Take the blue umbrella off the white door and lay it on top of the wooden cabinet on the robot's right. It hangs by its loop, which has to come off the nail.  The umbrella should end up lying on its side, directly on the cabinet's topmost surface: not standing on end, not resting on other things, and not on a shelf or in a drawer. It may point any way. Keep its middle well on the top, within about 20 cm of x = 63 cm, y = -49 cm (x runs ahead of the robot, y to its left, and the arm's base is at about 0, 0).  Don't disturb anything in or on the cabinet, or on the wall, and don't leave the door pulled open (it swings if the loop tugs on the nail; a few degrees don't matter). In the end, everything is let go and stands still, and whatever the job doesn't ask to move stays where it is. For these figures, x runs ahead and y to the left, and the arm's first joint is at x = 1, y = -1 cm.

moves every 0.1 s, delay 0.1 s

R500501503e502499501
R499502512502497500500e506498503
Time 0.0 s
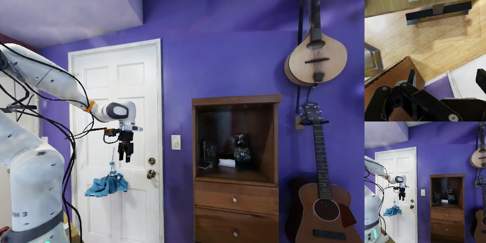C500 R416558409499598483425511566087e351459326

R498505526505495500500e513495507
R495509542507491500500e521492512
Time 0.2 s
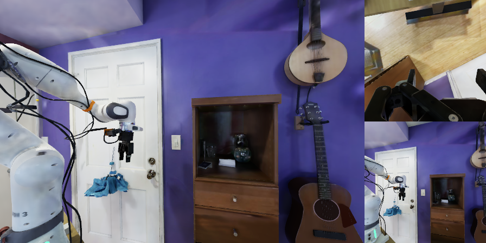C500 R416558412500599485424510565087e352459326

R490513557510488501500e529489520
R485517571512486501500e535487528
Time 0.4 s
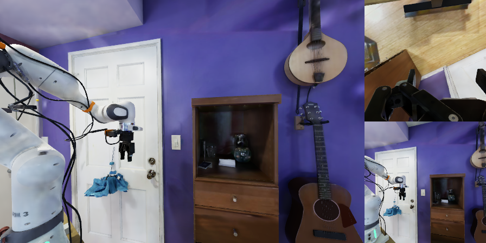C500 R415560419502599490421508561087e355458327

R479519582513484502500e539486537
R472521590514482502500e541486546
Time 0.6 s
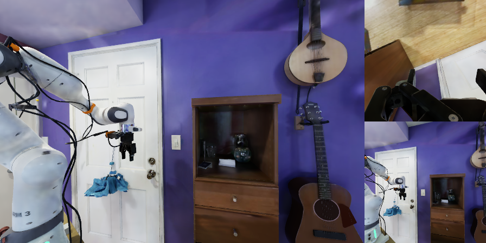C500 R412562430504600498416505555087e359456331

R465523596515481502500e540488555
R457525600516480502500e537490563
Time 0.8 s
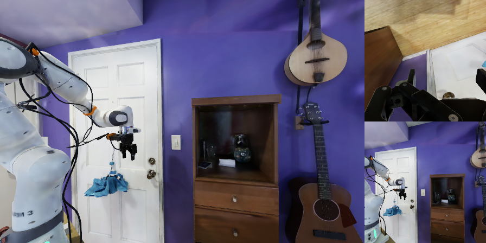C500 R407565444504600507411500547087e365454336

R450527600516480501500e531494570
R443529597516480501500e523499576
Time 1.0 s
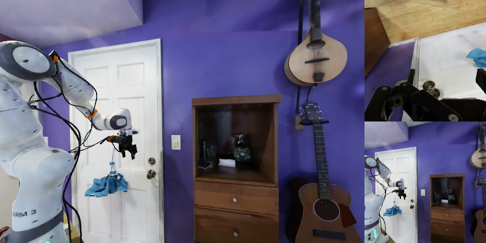C500 R399569458503599517407496537087e369453344

R436531592516481500500e514503579
R432532586517481499500e505508579
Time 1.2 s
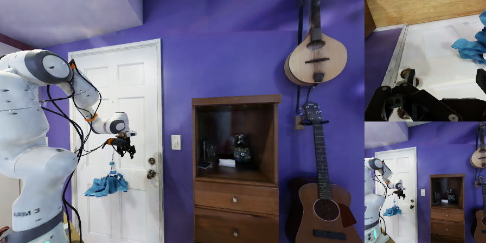C500 R388573472501596526404494527087e372453354

R429532578517482498500e496513578
R428532569517483497500e487517574
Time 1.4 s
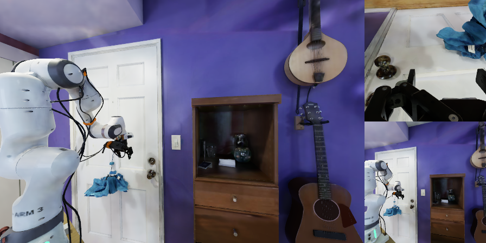C500 R377577483499593536402493517087e372454365

R427530560516484497500e480520569
R428528552516484496500e473523563
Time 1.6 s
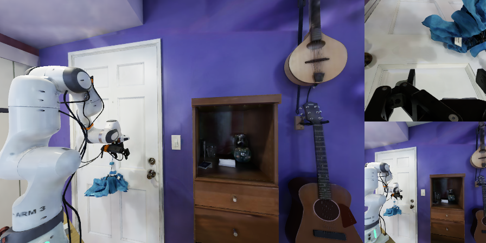C500 R365581492496590544401492507087e370456374

R433525543515486496500e469524555
R441522536514487495500e468524547
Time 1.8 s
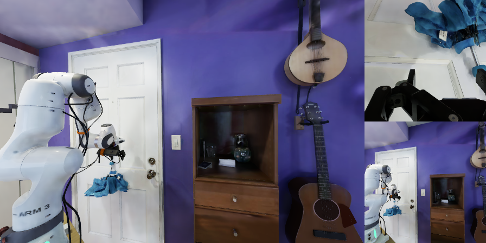C500 R353585497494586551400493499087e366459382

R450519529513489495500e469523539
R460515523511491495500e472521531
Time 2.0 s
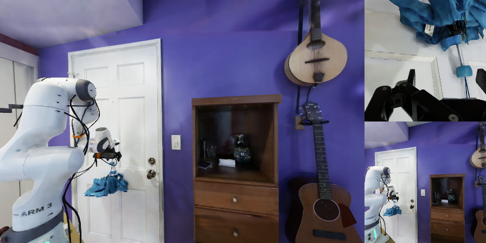C500 R344588501492582556400495492087e361462388

R470511518509493496500e477517523
R483507515507495497500e484513516
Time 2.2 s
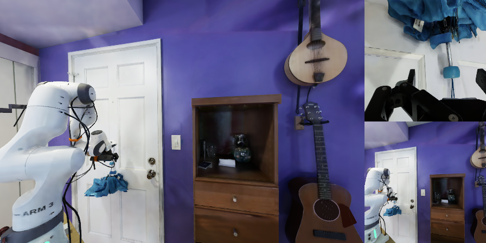C500 R337590502491580559401497488087e358465391

R493502512504497498500e491508510
R499500510503499499500
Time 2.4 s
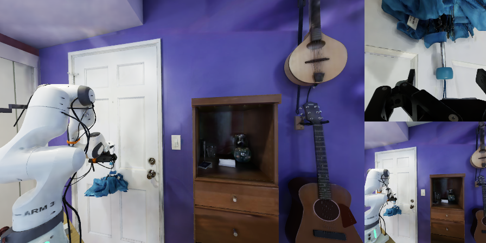C500 R335592503490579561401499485087e356466393

R501498509
R500497507
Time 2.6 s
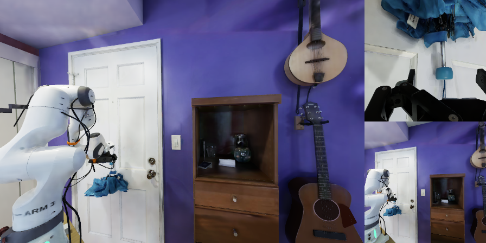C500 R336591504491578561401500485087e355466393

R499498506
R499499506
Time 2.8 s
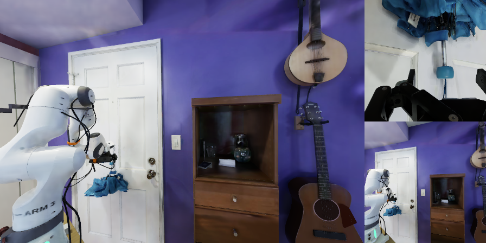C500 R336591504490578562401500485087e355466393

R499500505
R500500504
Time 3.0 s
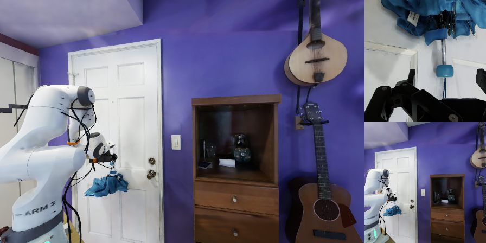C500 R336591505490578562401500485087e355467394

R500501502
hold
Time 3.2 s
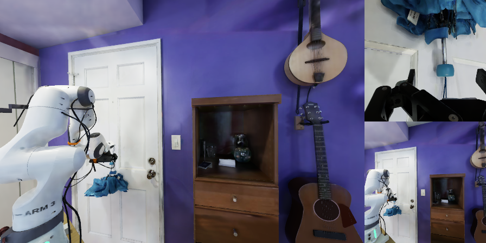C500 R336591505490578562401500485087e355467394

hold
hold
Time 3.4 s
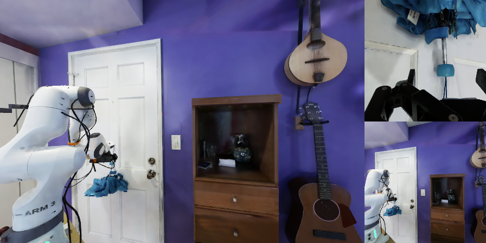C500 R335591505491578562401500485087e355467394

hold
hold
R496512506499500500460
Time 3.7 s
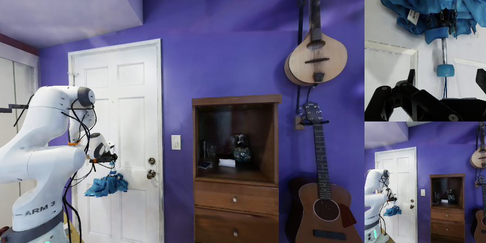C500 R335591505491578562401500485087e355467394

R493525513499500500460
R493526513499500500460
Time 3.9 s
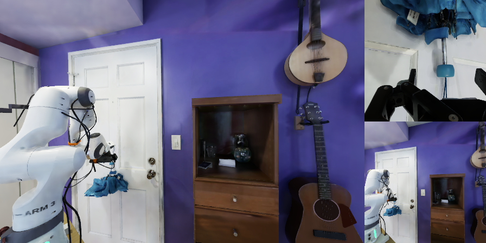C500 R335593506491578562401500485075e354468396

R491534517500500501461
R490537520500499501470
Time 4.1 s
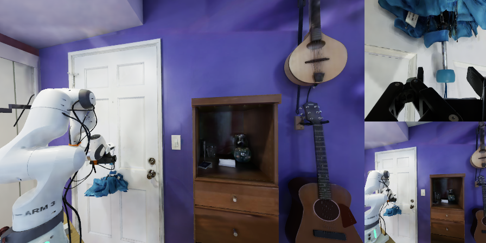C500 R334597508491578562401500485057e353471399

R491532518500499501479
R493530519500500501489
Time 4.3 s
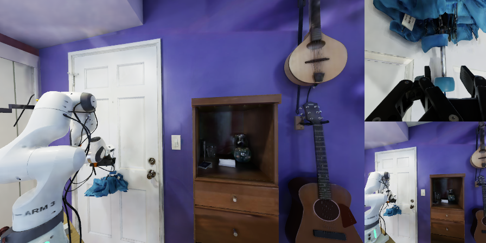C500 R333602510490578561401500485039e351475403

R494526518
R493522516
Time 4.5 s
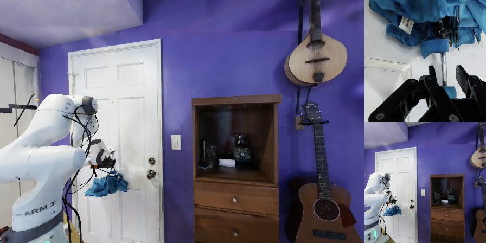C500 R332606512491578561401500485037e350478406

R494518513
R495515512
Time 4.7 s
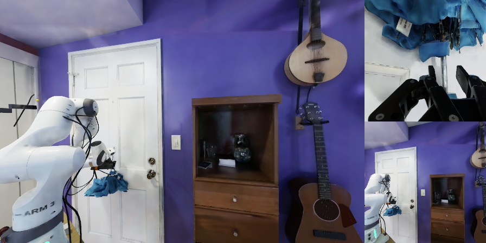C500 R331609514491578561401500485037e349481409

R497512511
R498510510
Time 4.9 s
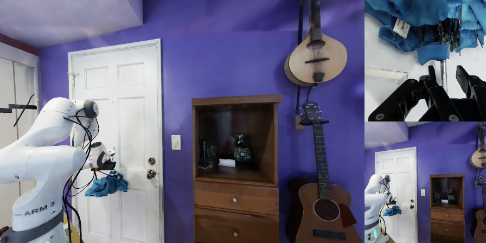C500 R330611515491578562401500485037e348483410

R498507508
R498507508
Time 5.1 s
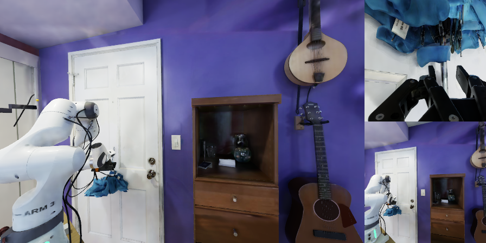C500 R330613516491578562401501485037e348484411

R498507508
R498508508
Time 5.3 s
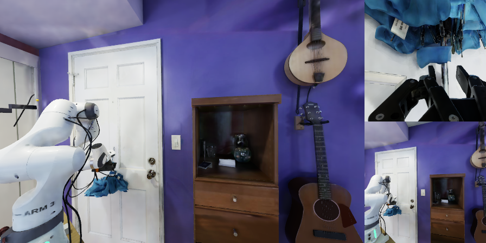C500 R330613517491578562401501485037e348485412

R499507507
R499505505
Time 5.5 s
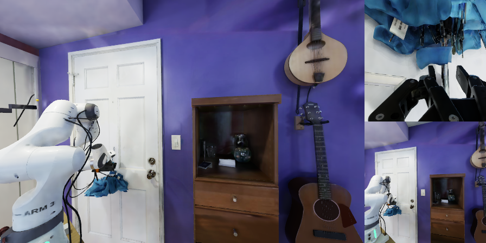C500 R330614518491578562401501485037e348486413

R499502503
R499501502500500502463
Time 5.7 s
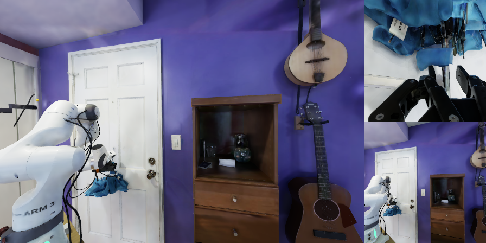C500 R330615518491578562401501485037e348487413

R499500502500500502463
R499500501500500502466
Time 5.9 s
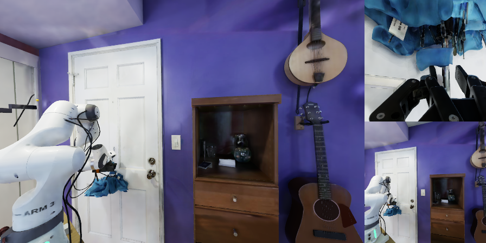C500 R330615518491578562401500485025e348487413

R500500501500500502475
R500500501500500501484
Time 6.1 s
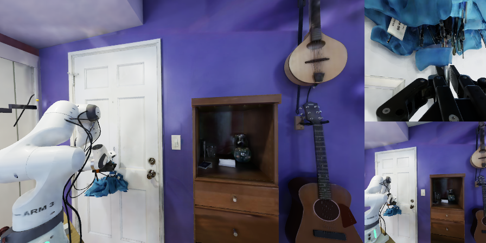C500 R330615518490578562401499485010e349487414

R500500500500500500490
R500500500500500500492
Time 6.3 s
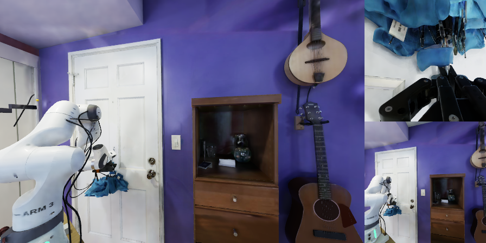C500 R330615518489578562401498485008e349487414

R500500500500499500492
R500500500500499500493
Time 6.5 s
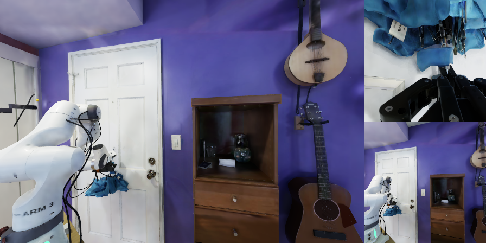C500 R330615518489578562401498485007e350487414

hold
hold
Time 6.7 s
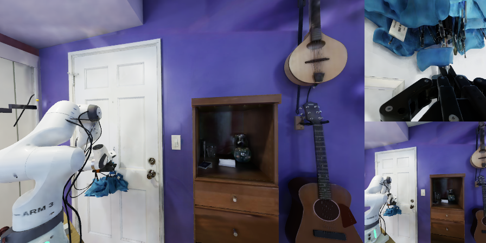C500 R330615518489578562401498485007e350487414

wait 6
R501494500
R502489500
R503484500
R503478500
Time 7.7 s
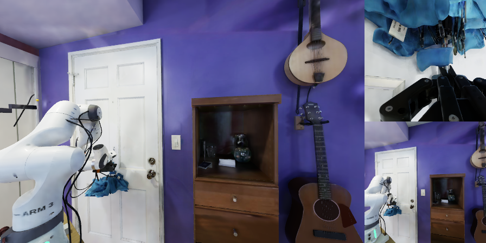C500 R330615518489578562401498484007e350487414

R505475495
R507473490
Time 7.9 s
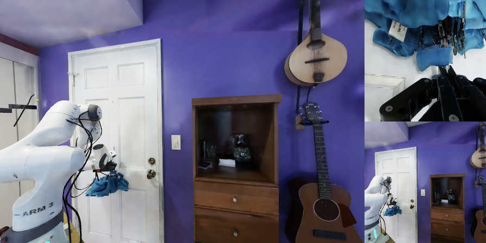C500 R330614519489577562401498484007e351486414

R509474483
R510476477
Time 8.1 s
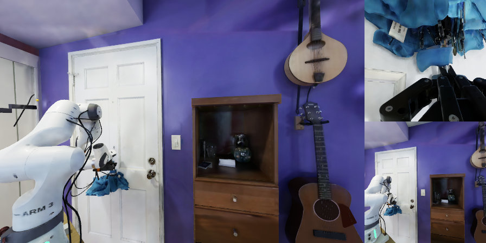C500 R331611519489577563401498484007e351485412

R510475471
R510472468
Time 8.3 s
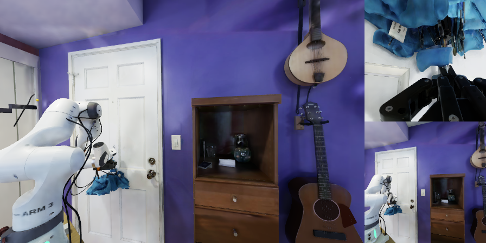C500 R332609517489577563401499484007e352482411

R512464466
R513457464
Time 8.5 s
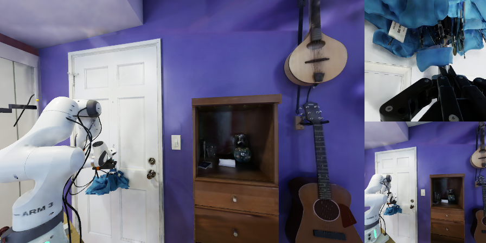C500 R333606514489577562401498484007e353479408

R511464470
R509474476
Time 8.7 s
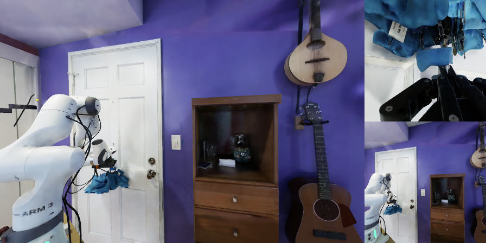C500 R334601511488577563401498484007e355475405

R507485482
R505492486
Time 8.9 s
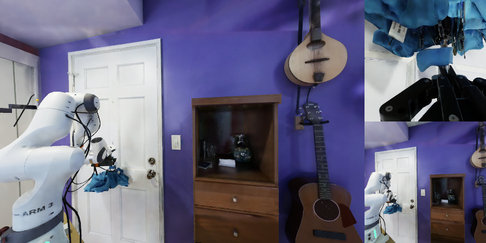C500 R334599509488577563401498484007e355473402

R504495488
R504494490
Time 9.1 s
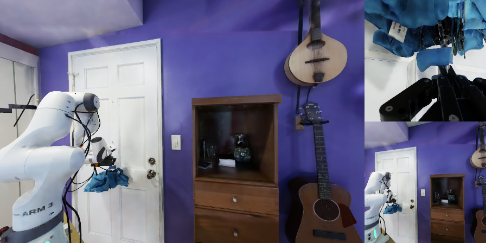C500 R335599508488577563401498484007e356472402

R503494492
R502494494
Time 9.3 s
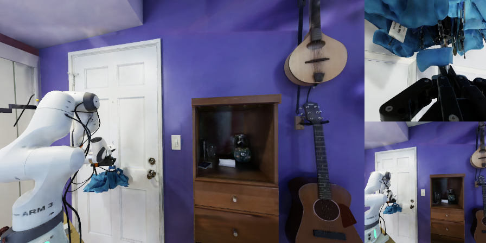C500 R335598507489578562401498484007e356472401

R501495496
R500498498
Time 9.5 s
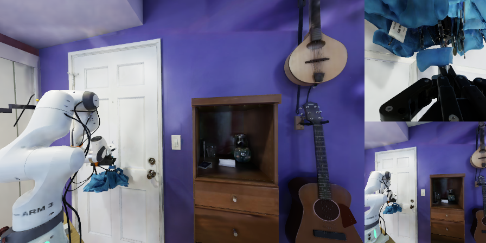C500 R336597506489578562401498484007e357470400

hold
R498502501
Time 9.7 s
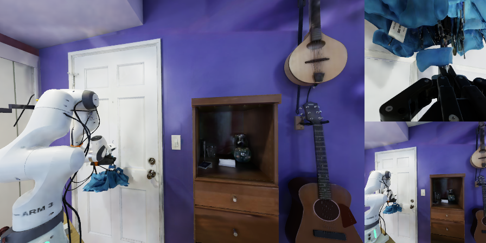C500 R336597506489578562401498484007e357470399

R498502502
R499502502
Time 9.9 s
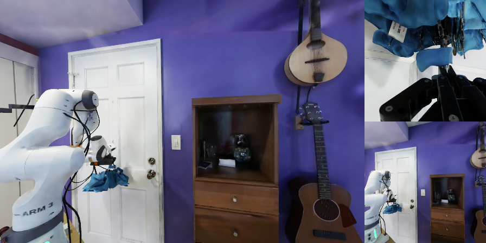C500 R336597506489578561401498484007e356470399

R500502502
R500502502
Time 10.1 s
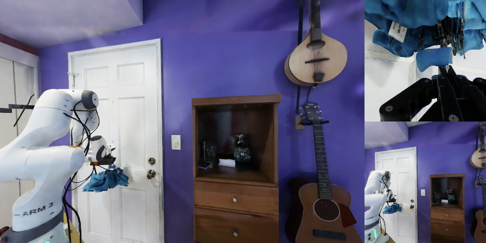C500 R336597506489578561401499484007e356470399

R500502502
R500502502
R500502502
R500502502
R500502502
R500501502
R499501503
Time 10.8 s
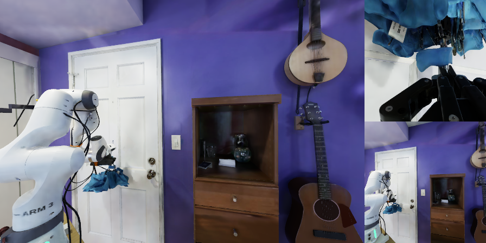C500 R336597505489578561401499484007e356470399

R499500503
R499499503
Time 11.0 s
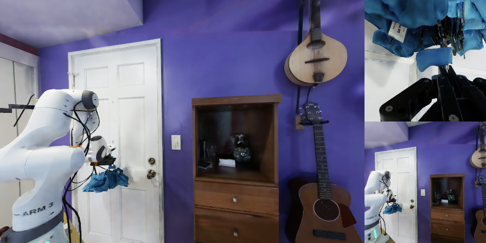C500 R336597506489578561401499484007e356470399

R500499502
hold
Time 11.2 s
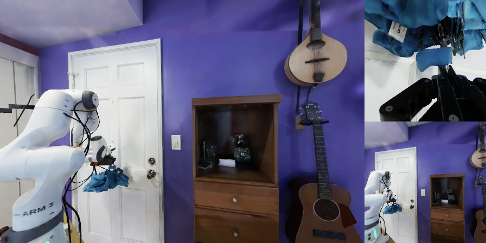C500 R336597506489578561401499484007e356470399

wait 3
R511480491500507504493
R521460483500512508493
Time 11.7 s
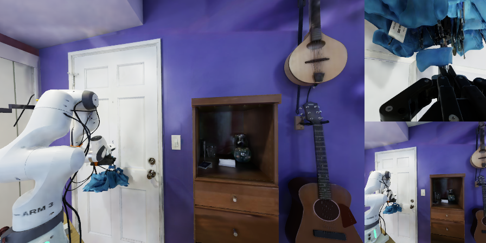C500 R336597506489578562401498485007e356470399

R530442473499517511493
R536430461498519513493
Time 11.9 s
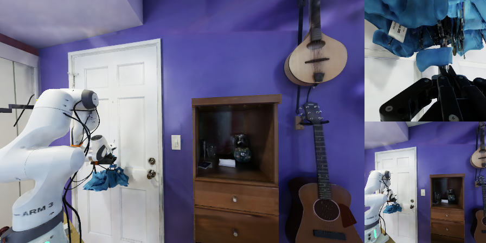C500 R340591507491576564400493493007e358467395

R527445462497513510493
R526446456496513512493
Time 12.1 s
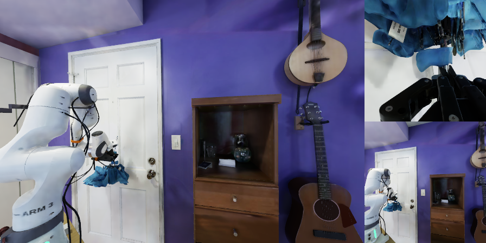C500 R345582504492576565401488503007e361462388

R528446453495514514493
R535443450495517516493
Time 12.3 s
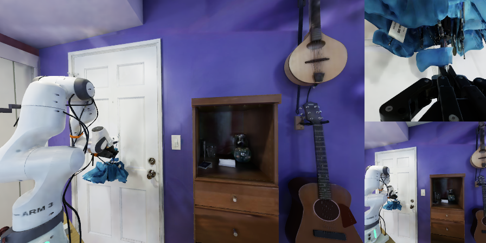C500 R348575500492576565402481509007e365458379

R539437448496518517493
R527453456497512513493
